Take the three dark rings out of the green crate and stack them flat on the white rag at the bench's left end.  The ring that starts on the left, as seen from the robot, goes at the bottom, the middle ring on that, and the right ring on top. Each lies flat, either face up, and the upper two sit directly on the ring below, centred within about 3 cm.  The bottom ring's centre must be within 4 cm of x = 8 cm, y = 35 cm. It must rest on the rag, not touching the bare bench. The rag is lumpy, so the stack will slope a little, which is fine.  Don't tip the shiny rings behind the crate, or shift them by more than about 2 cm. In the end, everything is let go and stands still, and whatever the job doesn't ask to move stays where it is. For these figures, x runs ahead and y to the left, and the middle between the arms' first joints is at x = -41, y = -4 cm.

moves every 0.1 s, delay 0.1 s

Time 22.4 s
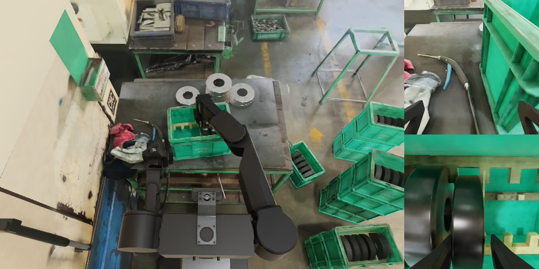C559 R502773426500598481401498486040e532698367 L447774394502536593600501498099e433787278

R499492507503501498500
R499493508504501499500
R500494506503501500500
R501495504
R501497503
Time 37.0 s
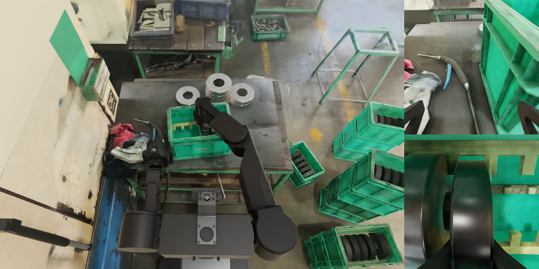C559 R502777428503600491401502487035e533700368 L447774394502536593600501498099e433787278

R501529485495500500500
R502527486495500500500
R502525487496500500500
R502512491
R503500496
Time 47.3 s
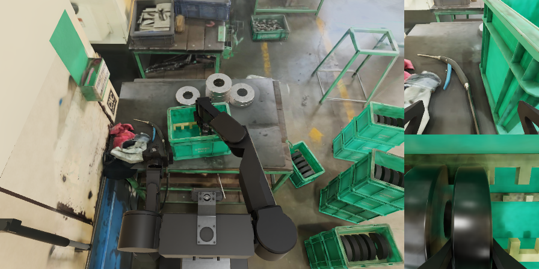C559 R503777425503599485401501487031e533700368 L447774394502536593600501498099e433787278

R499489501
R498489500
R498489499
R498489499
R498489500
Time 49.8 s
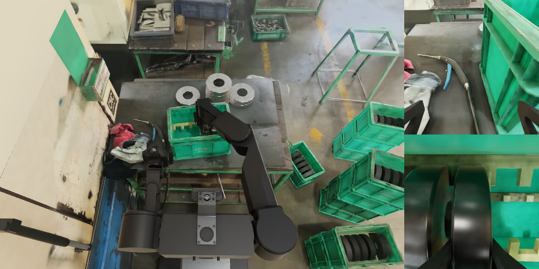C559 R503777425503599487401501486031e536698368 L447774394502536593600501498099e433787278

R497460515504500502490
R497461515504500502490
R500500500500500500490
R500500500
hold
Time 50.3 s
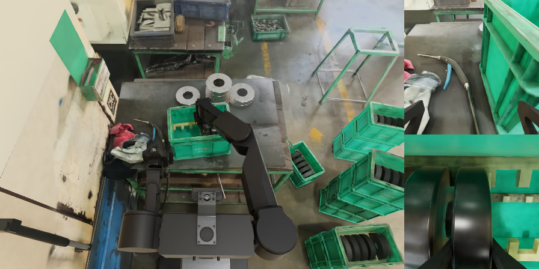C559 R503777424503599487401501486031e537698368 L447774394502536593600501498099e433787278

R500498500
R501498501
R501498501
R501498501
R501498501
R501498501
R501498501
R501498501
R501498501
R501498501
R501498501
R501498501
R501498501
R501498501
R501498501
R501498501
R501498501
R501498501
R501498501
R501498501
R501498501
R501498501
R501498501
R501498501
R501498501
R501498501
R501498501
R501498501
R501498501
R501498501
R501498501
R501504497498500500490
R501510494497500500490
R501517490496500500490
R501523487495500500490
R501522487495500500490
R501521487495500500490
R501521487495500500490
R501521487495500500490
R501521487495500500490
R501521487495500500490
R500521487496500500490
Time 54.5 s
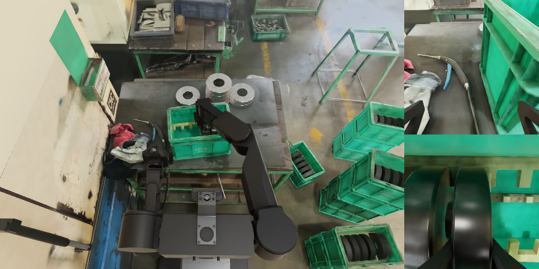C559 R503777424503599487401501486031e537698368 L447774394502536593600501498099e433787278

R499518488496500500514
R499517489496500500509
R499516490497500500508
R500510495
R500505497
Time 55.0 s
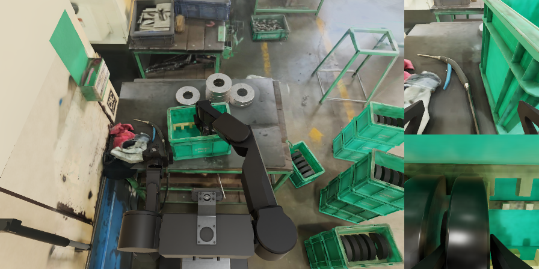C559 R502780422503599483401500486038e536700368 L447774394502536593600501498099e433787278

R499505497
R499500499
R500495502501500500500
R501491506
R500487507503499500500
R500484511504500500500
R500481511504500500500
R500483510504500500500
R501483510504500499500
R500483510504499500500
R500483510504499500500
R501483510503500499500
R500483509503500499500
R502487509503500500500
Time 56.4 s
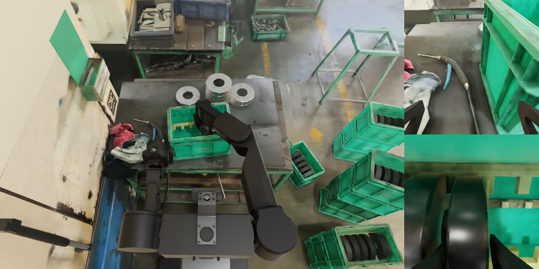C559 R502778423503599485401500486039e537699368 L447774394502536593600501498099e433787278

R502495504
hold
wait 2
R500503501
R500505501499501500500
R502508502
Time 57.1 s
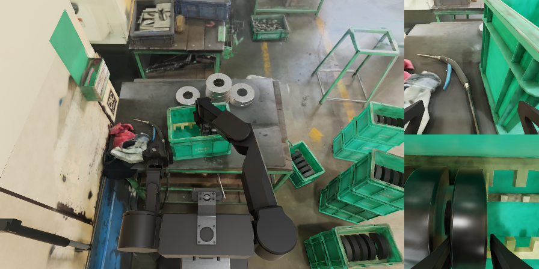C559 R503775425502599486401500485039e536697368 L447774394502536593600501498099e433787278

R499509501498502500500
R496513498497501499500
R497515497
R497514497
R499510497
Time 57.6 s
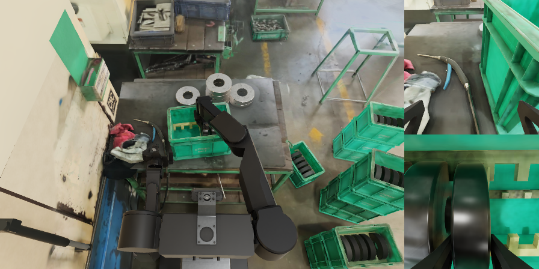C559 R502776426502599485401500487039e533700368 L447774394502536593600501498099e433787278

R499508497
R498508496
R498508496
R498508496
R498508495
R498507496
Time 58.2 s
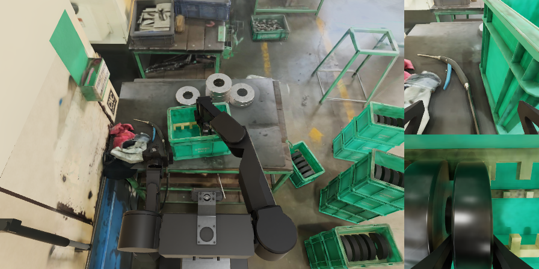C559 R503777427502599485401500488039e532700367 L447774394502536593600501498099e433787278

R499503498
hold
hold
hold
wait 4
R500500500499500500461
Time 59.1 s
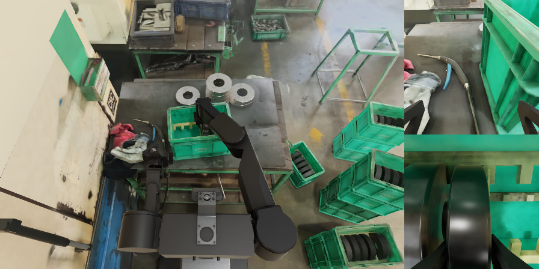C559 R502779426502599484401500487039e532701367 L447774394502536593600501498099e433787278

R500500500499500500461
R499500500500501501470
R499500499500500501470
R499500499499500501470
hold
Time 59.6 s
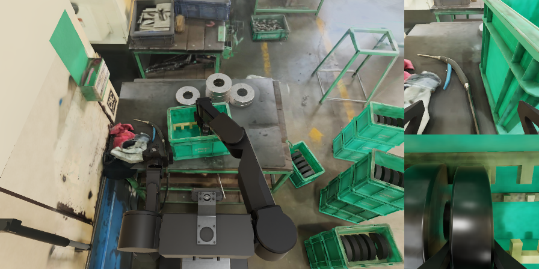C559 R503779426502599483401500488031e531702367 L447774394502536593600501498099e433787278

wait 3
R500492504501500500490
R500485509503500500490
R500485509503500501490
R500489507
R501489507
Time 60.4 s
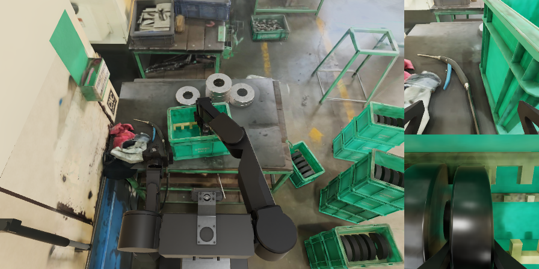C559 R503779426502599483401500487031e531702367 L447774394502536593600501498099e433787278

R501489507
R501489507
R501489507
R501490507
R501490507
R501490506
R501490506
R501490506
R501490506
R501491506
R501491506
R501491505
R501491505
R501491505
R501491505
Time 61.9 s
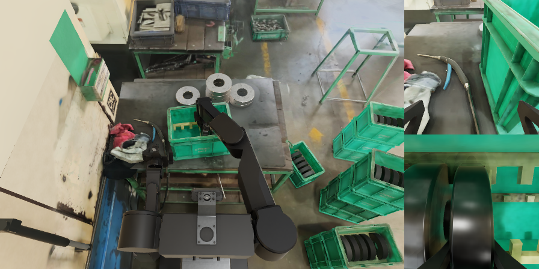C559 R503779426502599483401500487031e531702367 L447774394502536593600501498099e433787278

R501492505
R501492504
R501492504
R501492504
R501492504
R501492504
R501492504
R501492504
R501489505502501500490
R501487507
R501485507503500500490
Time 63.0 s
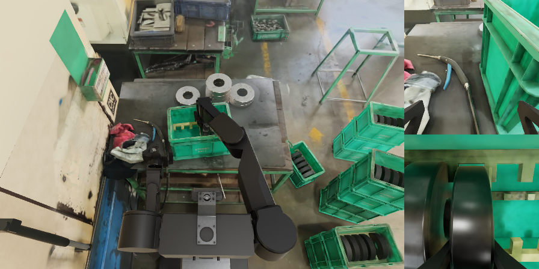C559 R503778426502599484401500488031e531701367 L447774394502536593600501498099e433787278

R501483508
R500482507
R500482507
R501483506
R501484506
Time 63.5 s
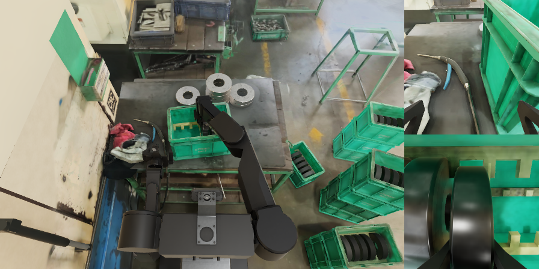C559 R503776427502599486401500487031e531700367 L447774394502536593600501498099e433787278

R500483506
R500482506
R500481506
R500481506502500501490
R500481505
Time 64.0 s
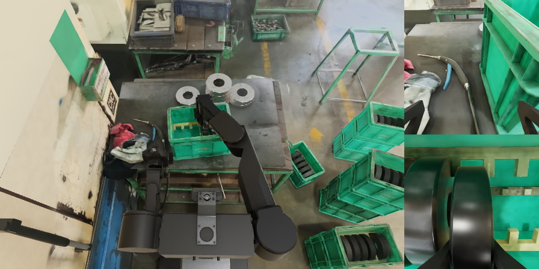C559 R503774428502599486401500488031e531699367 L447774394502536593600501498099e433787278

R499482503
R498484502
R500500500500500500490
R500500500500500500490
R502505501
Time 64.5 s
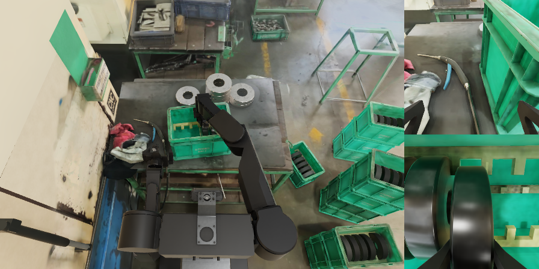C559 R502773428502599487401501487031e531698367 L447774394502536593600501498099e433787278

R503510502
R503514501
R502517500
R502518499
R502517499
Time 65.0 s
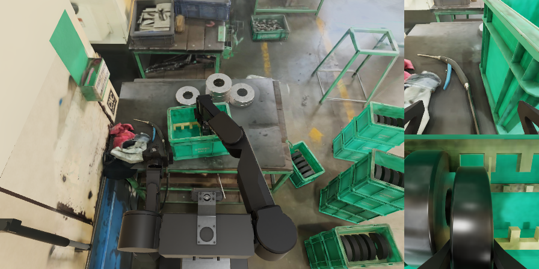C559 R503777429501599487401500487031e529701367 L447774394502536593600501498099e433787278

R502516500
R502518499
R502522498
R502522496e483520492
R501521495
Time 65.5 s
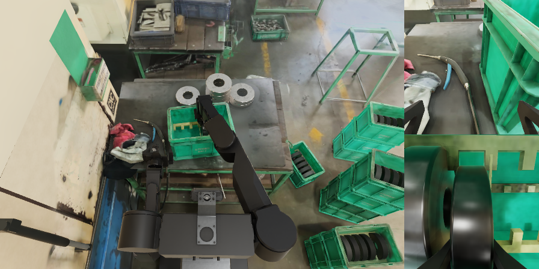C559 R502778430502599486401500487031e523705364 L447774394502536593600501498099e433787278

R503521495
R504521495
R504521495
R504521495
R504515495499501499514
R504509495499501499509
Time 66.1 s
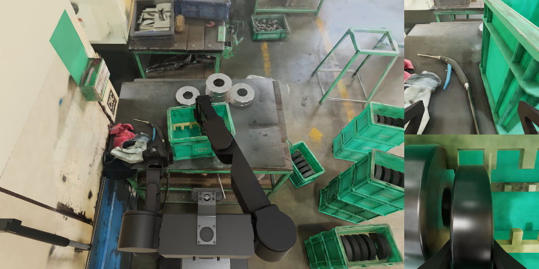C559 R502778430502599487401500488031e521705364 L447774394502536593600501498099e433787278

R503503495499501500508
R501511486496499500500e532493512
R500525477492495500500e531502510
R504534474490495498500
R496540474491497499500
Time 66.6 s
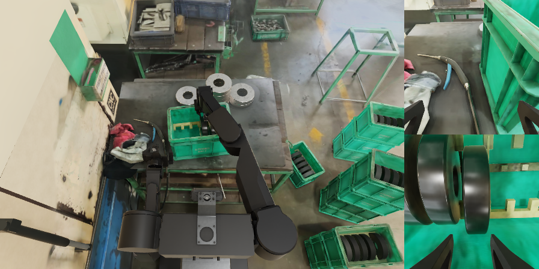C559 R503764436502600495400501491040e527696366 L447774394502536593600501498099e433787278

R494540475491496500500
R497540477491497500500
R499541478492498500500
R499541478492498499500
R499541478491498499500
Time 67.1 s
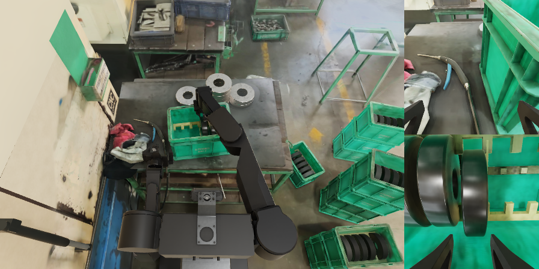C559 R502764435502600494401501489040e528696366 L447774394502536593600501498099e433787278

R500536482493499500500
R500531485495500500500e503516501
R501516491497499500500
R502504497
R502501500
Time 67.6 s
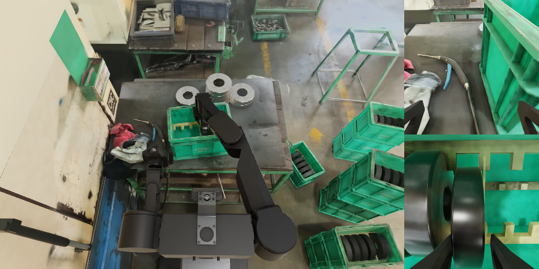C559 R501773430501599487401500488040e529700367 L447774394502536593600501498099e433787278

hold
hold
hold
R500504500501500500500
R500507500502500500500
R500509498502499500500
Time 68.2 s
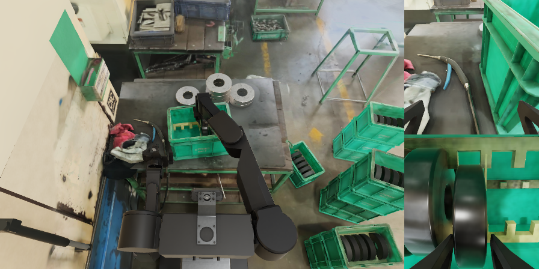C559 R502773430501599489401500488040e529700367 L447774394502536593600501498099e433787278

R500510497502499500500
R499511496502498500500
R498508496
R498508496500498501500
R498509497502499501500
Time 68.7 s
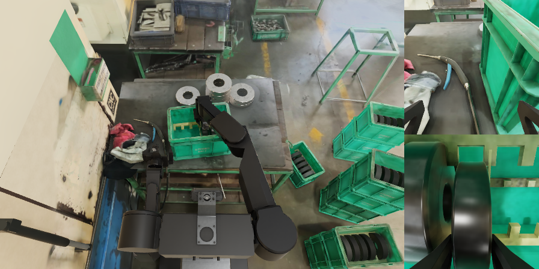C559 R502776430501600494401501487040e533700368 L447774394502536593600501498099e433787278

R500508496
R499506495
R498504497
R498504497
R498504497
R498503497
R498503497
R499503498
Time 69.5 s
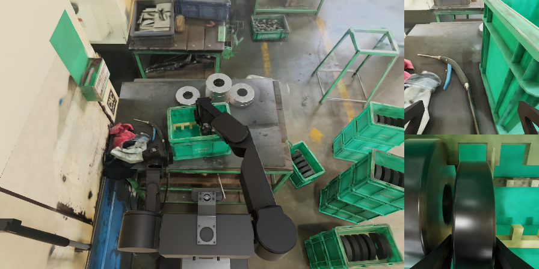C559 R502778430502600496401501487040e534700368 L447774394502536593600501498099e433787278

R499502499
hold
hold
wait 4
R500500499500500500461
R500500500500500500461
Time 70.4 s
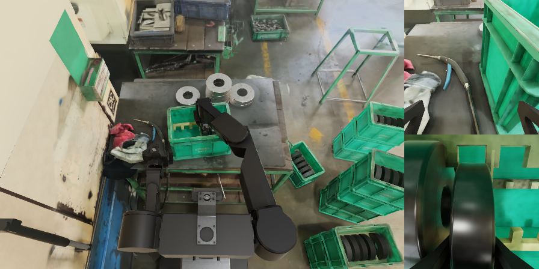C559 R502779430501600495401501486036e534700368 L447774394502536593600501498099e433787278

R499499500500500500469
R500499500500500500469
R500499500500500500469
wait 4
R500492505501500500490
R500485508503501500490
R502485510504501500490
R502489506
R500489506
R500489506
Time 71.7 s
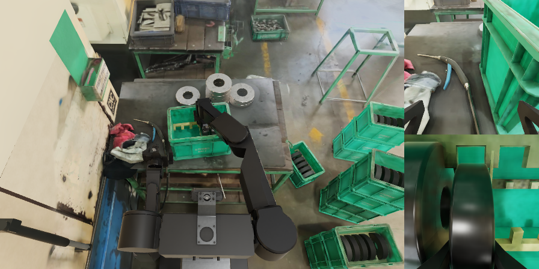C559 R502779430501600495401501487032e534701368 L447774394502536593600501498099e433787278

R500489506
R501489506
R500489506
R500490505
R500490505
R500490505
R500490505
R501490505
R501490505
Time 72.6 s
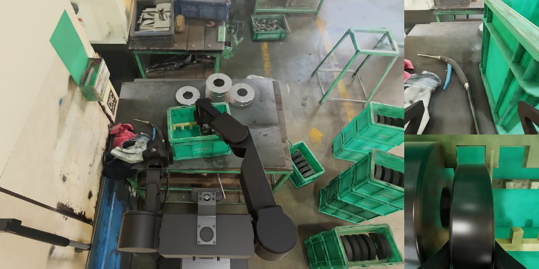C559 R502779430501600495401501487031e534700368 L447774394502536593600501498099e433787278

R500491506
R500491506
R500491506
R502491506
R501492505
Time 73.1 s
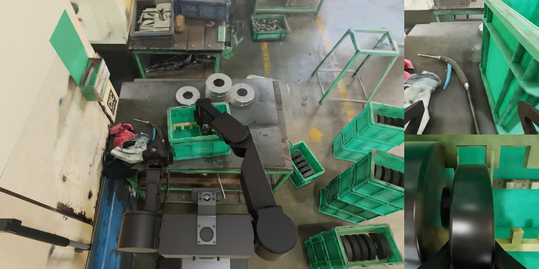C559 R502779430502600495401501487031e535700368 L447774394502536593600501498099e433787278

R500492505
R499492505
R500492505
R501492505
R501492505
R500492505
R500492504
R500492505
R499492504
R499489506
R500486508502501501490
R501486508
R502486507
R499486504501501501490
R499486502500500501490
R499487501499501501490
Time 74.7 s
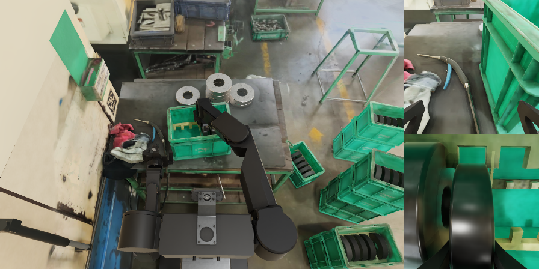C559 R502778429502600496401501486031e535700368 L447774394502536593600501498099e433787278

R500488500
R500489500499501501490
R499490499
R499490499498501502490
R499491498
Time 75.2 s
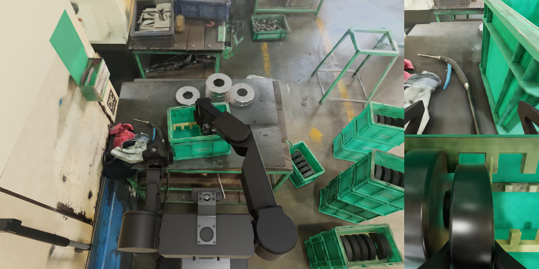C559 R502777428502600494401501486031e536699368 L447774394502536593600501498099e433787278

R499491498498501501490
R499491497
R500500500500500500490
R500500500
R500500506
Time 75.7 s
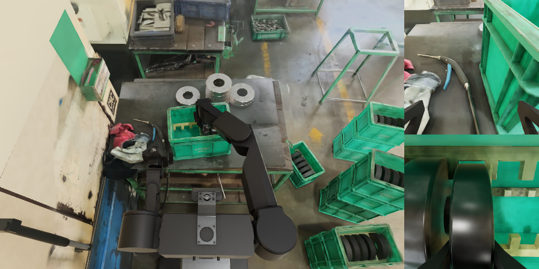C559 R502777426502600491401501486031e536699368 L447774394502536593600501498099e433787278

R500500511
R503500517501503499490
R503500519502503499490
R503499521503504499490
R504499521504505499490
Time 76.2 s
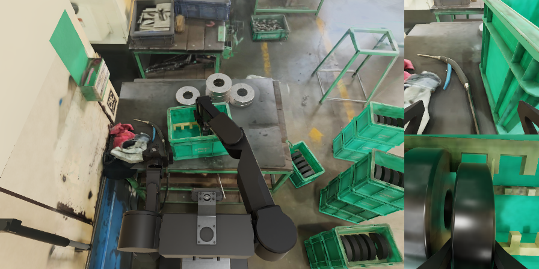C559 R502778429502599488401500484032e530702367 L447774394502536593600501498099e433787278

R501498524503502500490
R500499530503502500490
R500500535502503500490
R502502539504508498468
R500503540504506499469
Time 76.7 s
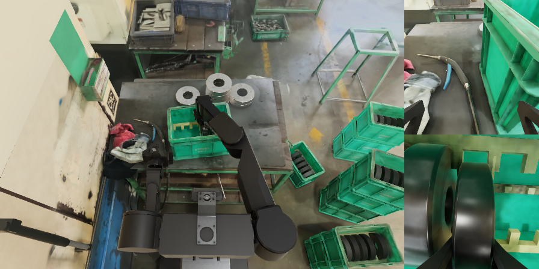C559 R502777430502599489402500482033e530701367 L447774394502536593600501498099e433787278

R499504544503507499468
R499505544503509498490
R502506544504513497490e487512496
R502507542504511498490e492510497
R503508538503514498490e497507499
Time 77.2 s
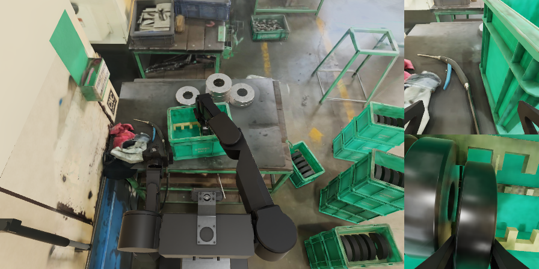C559 R502776431502599488403499477034e528702366 L447774394502536593600501498099e433787278

R501508537504509499490e504504501
R501509539505510500490e503505500
R500511539505510500490e501506500
R500514535502508502490e500508499
R503517545508511499490e502510500
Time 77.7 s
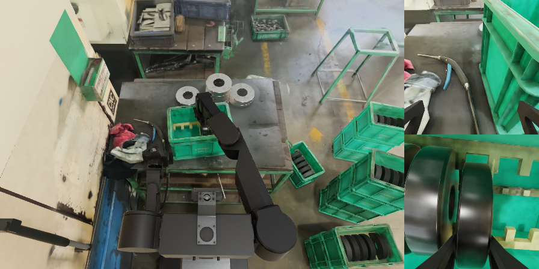C559 R502773431502599488402500479033e527702366 L447774394502536593600501498099e433787278

R499518528498508500490e499510499
R503519527498507499490e499510499
R503519524496506499490e497509499
R503519523495506499490e495509498
R503519523495506499490e495509498
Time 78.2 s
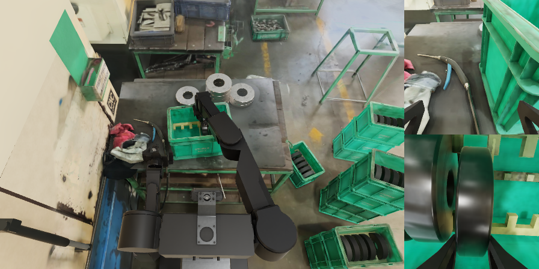C559 R501773434502600494402501482032e528701366 L447774394502536593600501498099e433787278

R502510500500501501514
R502509500500501501510
R502510500500501501508
R501530486495501500500
R499546479492500500500
R497537481493498500500
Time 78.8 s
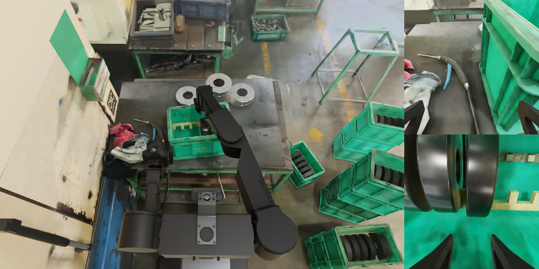C559 R502766439501600501401501484041e528698366 L447774394502536593600501498099e433787278

R500513490496500500500
R500491497
R501483500
R502475503
R500480503
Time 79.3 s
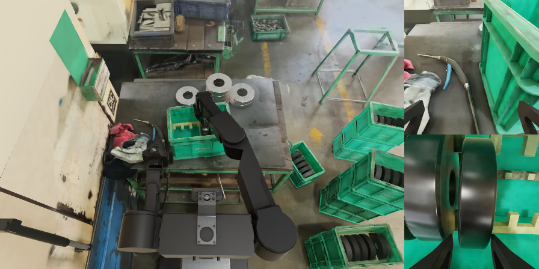C559 R502771435501600496401500483041e531701367 L447774394502536593600501498099e433787278

R499490501
R499498499
hold
hold
hold
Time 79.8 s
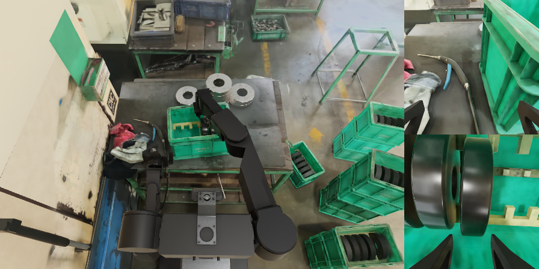C559 R502768435501600497402500482041e533698368 L447774394502536593600501498099e433787278

R501498501
R501498501
R501498501
R501498501
R500498501
R499498501
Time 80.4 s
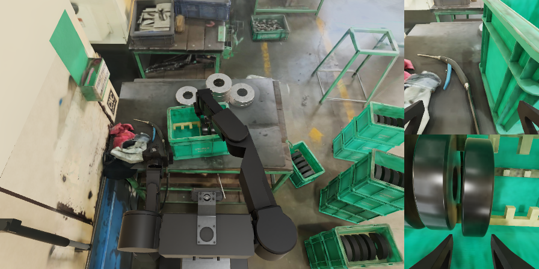C559 R502768435501600496402500483041e533698368 L447774394502536593600501498099e433787278

hold
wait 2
R499501497
R499501495499501500500
R499502492498500500500
R500503493498501499500
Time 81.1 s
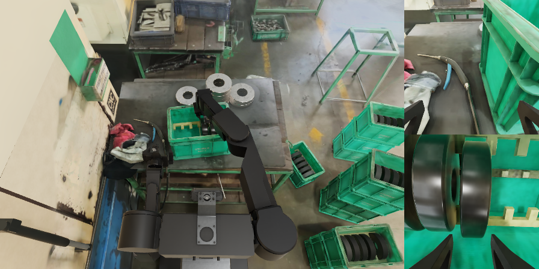C559 R502768434501600496401500484041e534698368 L447774394502536593600501498099e433787278

R500503492498501499500
R500503492498501499500
R500504492
R502503494498501499500
R502502496e499496500
